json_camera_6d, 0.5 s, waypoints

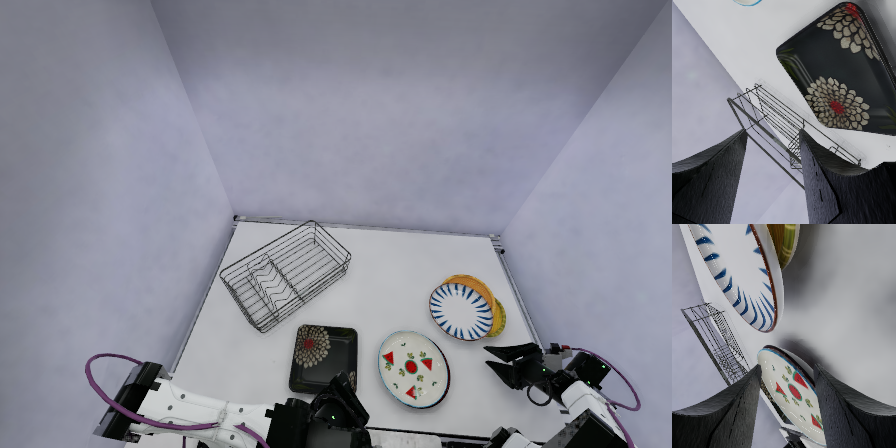R 438 370 766, -28 -11 95, 17 97 16, 42. L 9 370 634, 44 9 90, -60 77 21, 41. Camera 896, 1 -68 -73
{"right": {"position": [0.438, 0.370, 0.766], "rotation": [0.945, -0.209, 0.251, 0.171, 0.971, 0.164], "gripper": 0.042}, "left": {"position": [0.009, 0.370, 0.634], "rotation": [0.672, 0.629, -0.390, -0.599, 0.772, 0.214], "gripper": 0.041}}

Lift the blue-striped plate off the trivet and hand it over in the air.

{"right": {"position": [0.445, 0.359, 0.779], "rotation": [0.955, -0.212, 0.208, 0.175, 0.968, 0.180], "gripper": 0.042}, "left": {"position": [0.015, 0.342, 0.640], "rotation": [0.718, 0.617, -0.323, -0.540, 0.786, 0.300], "gripper": 0.042}}
